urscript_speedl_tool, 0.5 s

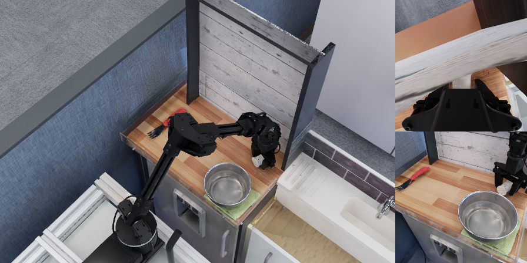R 161 1161 677, 0 100 0, 48 0 -88, 39. Camera 1181, -1 84 55, 100 1 0

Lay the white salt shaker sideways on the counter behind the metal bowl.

speedl(in_tool([0.003, 0.000, -0.006, 0.00, 0.01, 0.00]), a=5)
rq_move(41)
